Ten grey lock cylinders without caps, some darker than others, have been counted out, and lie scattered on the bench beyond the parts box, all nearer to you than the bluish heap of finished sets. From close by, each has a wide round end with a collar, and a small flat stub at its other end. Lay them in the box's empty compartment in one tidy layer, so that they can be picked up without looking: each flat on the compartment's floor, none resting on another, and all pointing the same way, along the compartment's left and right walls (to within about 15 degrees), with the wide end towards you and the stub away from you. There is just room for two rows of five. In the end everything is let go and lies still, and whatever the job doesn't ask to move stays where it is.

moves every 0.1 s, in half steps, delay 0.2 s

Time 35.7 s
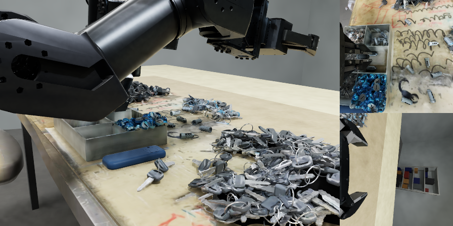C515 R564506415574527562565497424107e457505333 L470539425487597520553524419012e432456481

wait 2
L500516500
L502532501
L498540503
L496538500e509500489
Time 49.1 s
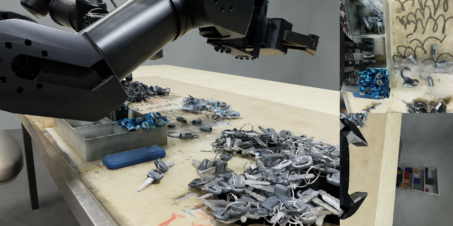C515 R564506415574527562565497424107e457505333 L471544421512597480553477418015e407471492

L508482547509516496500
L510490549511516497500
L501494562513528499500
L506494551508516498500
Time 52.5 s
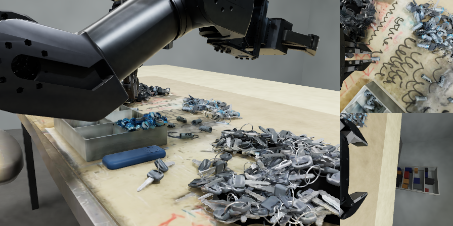C515 R564506415574527562565497424107e457505333 L472543475503600508470509405015e414449498

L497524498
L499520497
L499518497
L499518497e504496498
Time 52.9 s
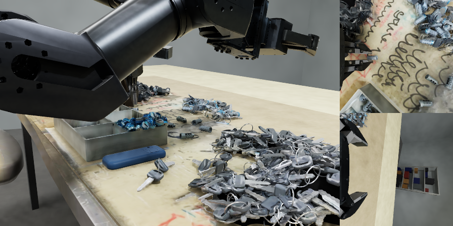C515 R564506415574527562565497424107e457505333 L471548475502600508469509405015e415452496

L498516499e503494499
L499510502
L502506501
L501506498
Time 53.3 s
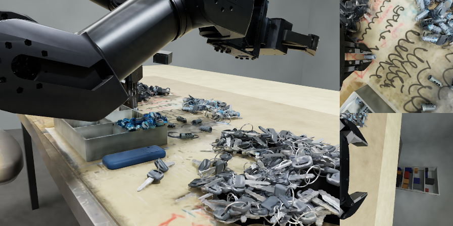C515 R564506415574527562565497424107e457505333 L471552475502600508469508405015e416452496

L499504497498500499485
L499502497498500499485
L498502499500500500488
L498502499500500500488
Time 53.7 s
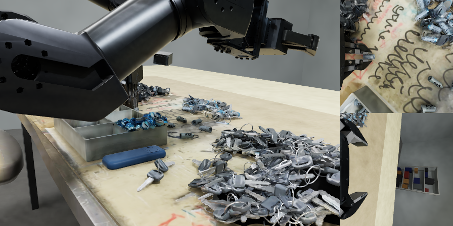C515 R564506415574527562565497424107e457505333 L472552475503600508469509405012e416452496

L498502499500500500488
L498484499
L498466499
L504440500498502499490
L506426501498506499490
L508452503502550501490
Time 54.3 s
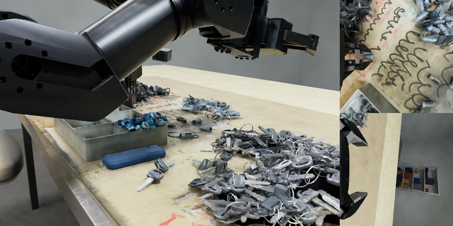C515 R564506415574527562565497424107e457505333 L471548475502600508468508406012e416450497

L506482501504594505490
L497496493504612509490e519420500
L493494496504582509490e513432501
L485494502507588511490e509428501
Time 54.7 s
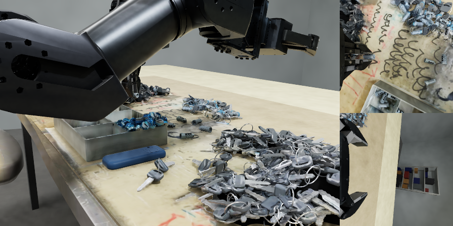C515 R564506415574527562565497424107e457505333 L473541475504600507437508423012e416442498

L491498504505602508490
L487500506505608510490
L487498513507606511490
L491498511505606510490
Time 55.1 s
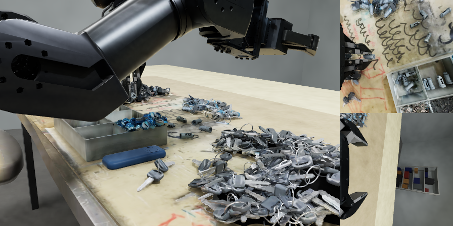C515 R564506415574527562565497424107e457505333 L473540473504600506401505485012e419428497

L493490484503568507490
L494480456502532504490e511486490
L499480445499522502490e507494493
L503490438496518502490
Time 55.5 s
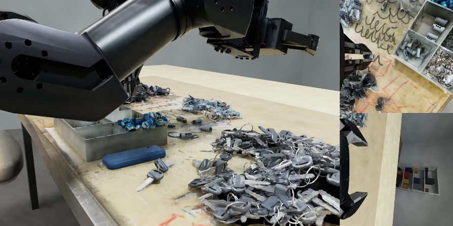C515 R564506415574527562565497424107e457505333 L471539472502600508410499544012e421419495

L501496430496522502490
L500498425496522502490
L497500425496522502490
L500500425496522502490
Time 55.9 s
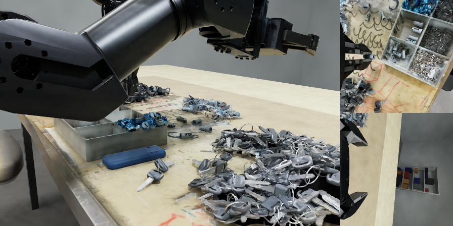C515 R564506415574527562565497424107e457505333 L471537459502600506418498557012e425418492

L498500428496522502490e520520487
L499500426494522501490e516526489
L497502422493520503490
L497500430496520502490
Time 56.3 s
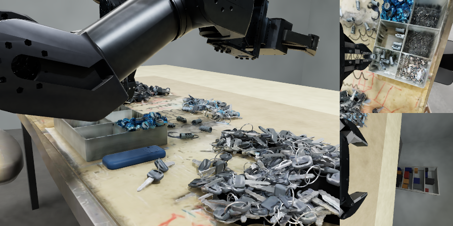C515 R564506415574527562565497424107e457505333 L471537446501600504428498569012e431420487

L500500455497514501490
L499502464497510501490e501530503
L499504464497510501490e499538506
L497506460494508501490
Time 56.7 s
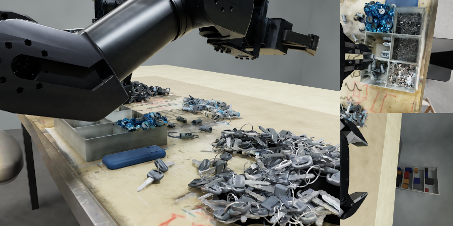C515 R564506415574527562565497424107e457505333 L471537435501600502437498578012e435423484

L499504468497508501490
L500502477497508501490
L501502479497506501490e497528505
L502502482500504500490e492532509
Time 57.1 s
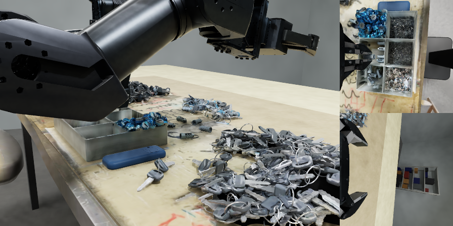C515 R564506415574527562565497424107e457505333 L471538429500600501442499581012e435428484

L497502479497504501490
L498502480
L501500484497504501490
L500500488e495518504
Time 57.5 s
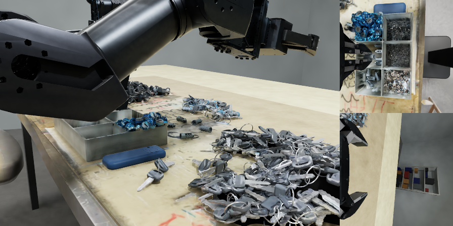C515 R564506415574527562565497424107e457505333 L471539426500600501445499583012e435432484

L501500494e493518507
L499500494
hold
hold
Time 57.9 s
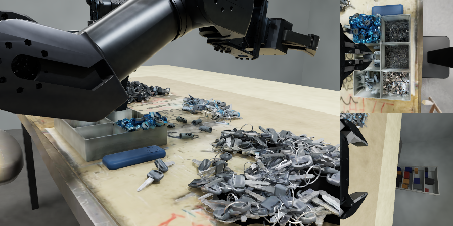C515 R564506415574527562565497424107e457505333 L471539424500600500446500584012e435434484

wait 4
L500516500
L497532501
Re518494476 L494542499
Re522492469 L494540499e493546500
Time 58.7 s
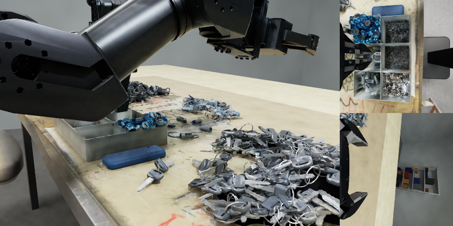C515 R564506415574527562565497424107e457505332 L471540424500600500446501584012e435435484

L494532499e490546505
L493526493
L496516495
Re517492477 L499512497
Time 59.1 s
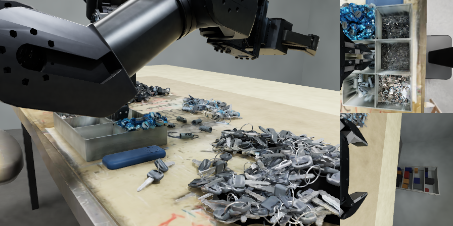C515 R564506415574528562565497424107e459504329 L470547424500600500446500584012e434442484

Re517492477 L498508499500500500514e493518503
L498504499e493514503
hold
L499500497500500500492
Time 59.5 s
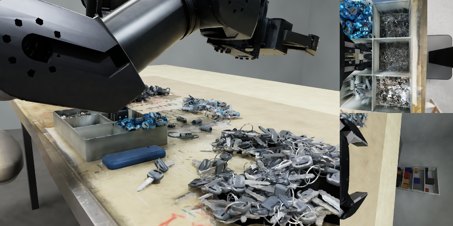C515 R564506415574528562565497424107e461503326 L470549424500600500446500584018e434445484

L501500498500500500490
L501500498500500500493
hold
hold
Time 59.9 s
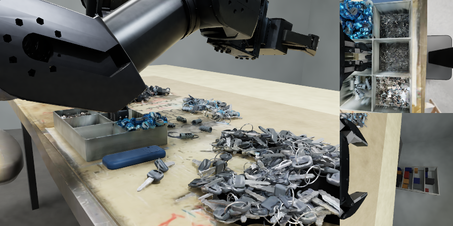C515 R564506415574527562565497424107e461503326 L470549424500600500446500584016e433445484

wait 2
R486506492494502510500 L498490499
R473512483487502518500 L498480499
R462504478485502521500 L505456503
R455508474481504526500 L511440509e482480522
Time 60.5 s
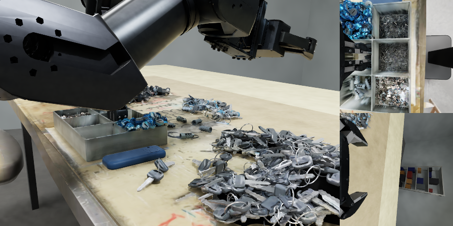C515 R562508414572534560564498424107e462503326 L470548423499600500446500584015e433445484

R458502481484504525500e519498519 L507430516e474476531
R462498488486504522500e522496525 L498430518
R472498487488502516500 L497440517
R468498494490502515500 L495444527
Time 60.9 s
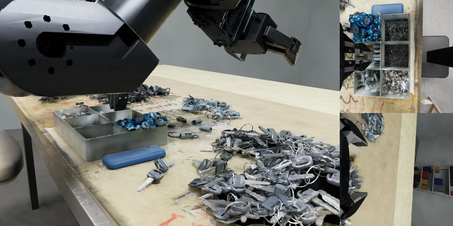C515 R552512409565556552563499422107e464502330 L470537425499600500446499584015e430440489

R463504496488504519500 L487442539
R463502503491502518500 L488446542
R471506494487504518500 L484468552501500498513
R464512489483504520500 L478484562501500498513
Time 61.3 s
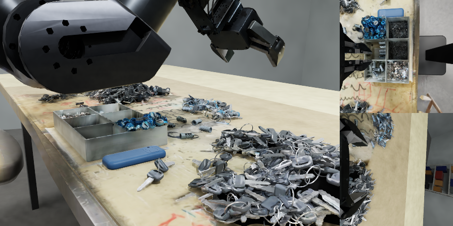C515 R543513408557568546562501422107e467502335 L467526431499600500446500584015e423433495

R461514494485504521500e533484504 L474492564501498498509
R454516502483504523500e528486504 L474496564500498500516
R451516507483502523500 L474498568500500500515
R451516510486500519500 L476500568501500498510e436502526
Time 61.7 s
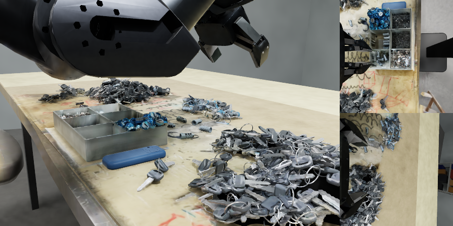C515 R535515407548580536559501419107e476498333 L463522443500600500446500584029e412429501

R454518502479500515500 L475500567501498498517e436504523
R444514510480498516500e595406451 L473500566500498500515
R451510510482498514500 L476500565500498500509
R450508516483500513500 L477498566500498500516
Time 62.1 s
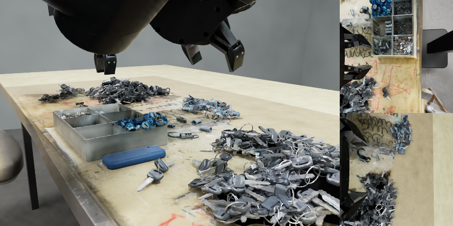C515 R523519411533590527557504418107e489487323 L457522456500600500446500584050e400429506

R443508528485500517500e561430527 L475498567500498500514
R443506528485498517500 L475500567501498498509
R449504529485500512500 L476500565
R442506537489500514500e533458556 L474498564
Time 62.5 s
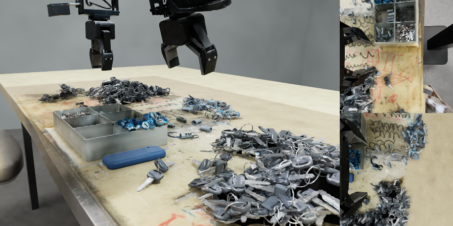C515 R510522414520597516556502417107e502473324 L452522469500600499446501584067e389428508

R444504536489500514500 L478498562
R468500525493500507500 L485500543e471510501
R470500521496498507500 L488500535e477512500
R468504520495500508500e512476534 L488500530
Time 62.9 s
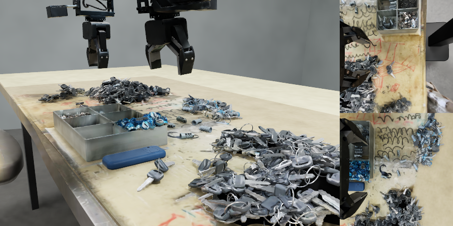C515 R500523420509599507554501416107e508466333 L447522480500600499446501584068e381428509

R470502521494500506500e514474535 L490500531
R479500518496498502500 L491498525
R480500516498498503500 L493498522
R484502511 L494500517
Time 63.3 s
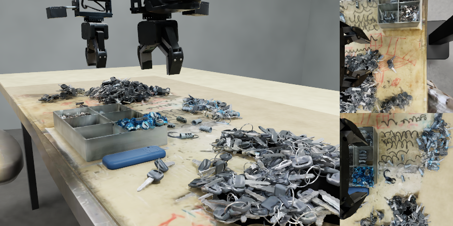C515 R494524423504600503554500416107e510463339 L445523486500600499446501584068e377429509

R485500512498500503500e513468520 L495500516
R485502509e517460522 L493500515
R494496510498498499500 L493500515
R487498509498498503500 L493500515
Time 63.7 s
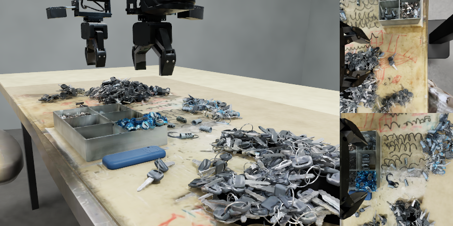C515 R490525425501600501553501415107e510461343 L443523489500600499446501584068e375429509

R490500508 L496498510
R495500504e506482509 L500500504
Re506482506
hold
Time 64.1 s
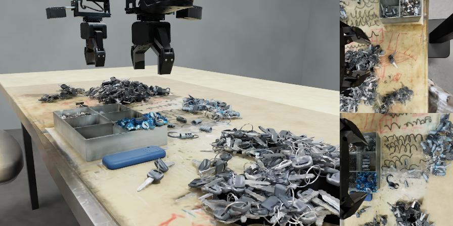C515 R489525427500600500553500415107e511458346 L443522491501600500446501584068e374429509

hold
R496500502
R496500502
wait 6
R508512505500514500484
R519524512500530500484
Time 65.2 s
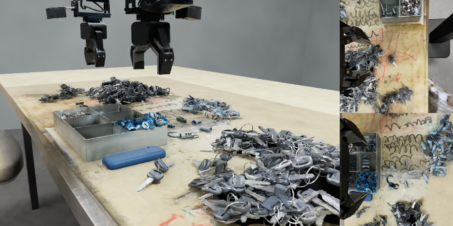C515 R489524427500600500554500416107e512456346 L443523491501600500446501584068e374429509

R522534514500536500472
R519534514500536500481e500496512
R518534513499536502473e502490515
R528530513498534499482
